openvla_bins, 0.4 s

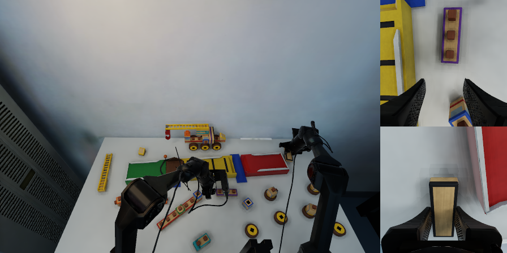R 530 138 1034, 7 50 86, -98 -15 16, 30. L 92 270 866, 29 56 78, 3 81 -59, 52. Camera 872, -1 -70 -72

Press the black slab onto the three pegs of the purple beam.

71 111 103 133 93 86 0 104 117 105 192 148 99 138
